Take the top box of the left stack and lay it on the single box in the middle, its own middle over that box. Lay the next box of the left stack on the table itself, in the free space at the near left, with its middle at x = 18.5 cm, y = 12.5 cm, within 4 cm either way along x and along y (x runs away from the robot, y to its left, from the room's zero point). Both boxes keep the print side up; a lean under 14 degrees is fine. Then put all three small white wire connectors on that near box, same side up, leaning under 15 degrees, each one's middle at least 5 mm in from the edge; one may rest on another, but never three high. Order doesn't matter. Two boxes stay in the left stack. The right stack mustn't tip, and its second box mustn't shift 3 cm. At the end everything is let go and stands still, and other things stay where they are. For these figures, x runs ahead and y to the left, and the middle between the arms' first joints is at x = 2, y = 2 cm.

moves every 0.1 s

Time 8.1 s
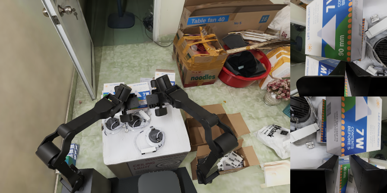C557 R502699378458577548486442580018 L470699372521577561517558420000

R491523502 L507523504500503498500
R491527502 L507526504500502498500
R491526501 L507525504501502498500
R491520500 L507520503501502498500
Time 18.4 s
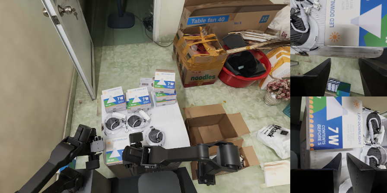C557 R475718313457577546490445583008 L435721315532590530519525405047

R493478515494515506500 L467473535500478500500
R490489520491523509509 L459477528500472500500
R488496523488527510507 L455481521500471500500
R488500525487529511509 L448486512500470500500
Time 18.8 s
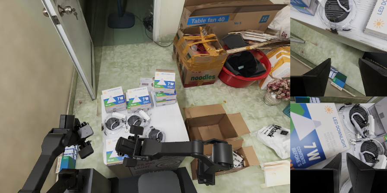C557 R471712320463578549521455587008 L419711327520590539551525417047

R487499525488528511506 L444489507500470500500
R488500525488529511509 L443492504500470500500
R487498525488530511506 L444492504500471500500
R488500525489530511509 L455493502500476500500
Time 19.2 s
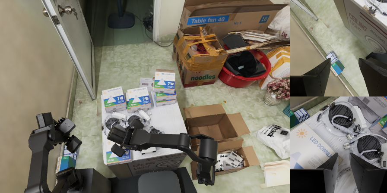C557 R466712332473582551565477572020 L395707329500590543582525448047

R488501525489530510505 L465494502500481500500
R487506525490528510506 L481497502500490500500
R488511525492527509500 L492498501500496500500
R491519520494521507500
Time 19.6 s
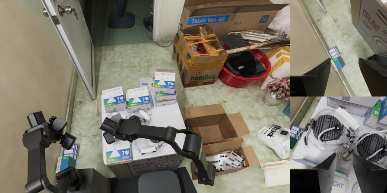C557 R461716341482585550590493543026 L388706329494590543588525460047

R492522515496514505500
R496518509498507502500
R498511504
R499505501
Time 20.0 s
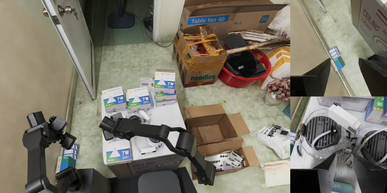C557 R460722344485585550594497535026 L388706329494590543588525460047

R500502501
hold
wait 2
R500506500
R500512500500501500500
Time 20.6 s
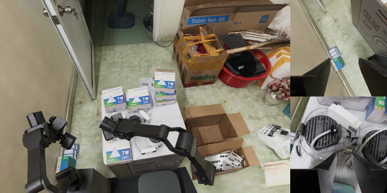C557 R460723344484585550594497535026 L387706329494590543588525460047

R501514501
R501512502
R503508503
R506505504
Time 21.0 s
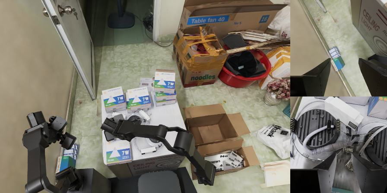C557 R461728345485585550594497534026 L387706329494590543588525460047

R506505504
R504505505
R502505505
R501505504
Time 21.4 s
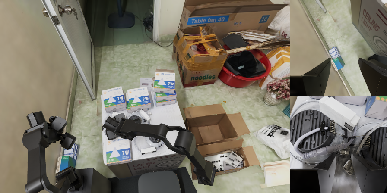C557 R462729347485585550594497533026 L388706329494590543588525460047

R501505503
R500504502
hold
hold
